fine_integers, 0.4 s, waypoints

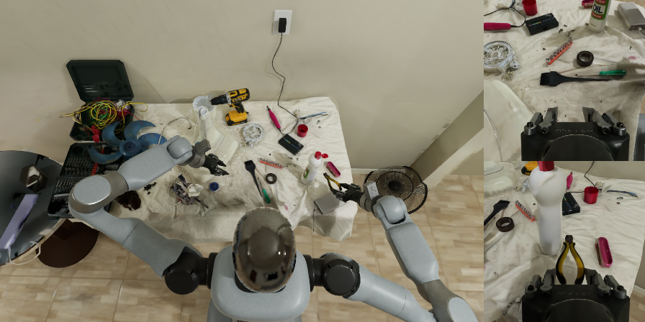R 410 -351 95, 63 37 -68, 50 -86 0, 47. L 474 137 131, 19 -54 -82, -94 -34 1, 42. Camera -160 33 1273, 51 3 -86, 2 -100 -2
41036,-35063,9466,-26114,-7066,-11332,4706,47371,13718,13081,22117,-15529,6926,4216

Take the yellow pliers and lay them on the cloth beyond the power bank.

46653,-37037,8542,-27223,-5011,-11470,146,47361,13694,13085,22114,-15532,6926,4182
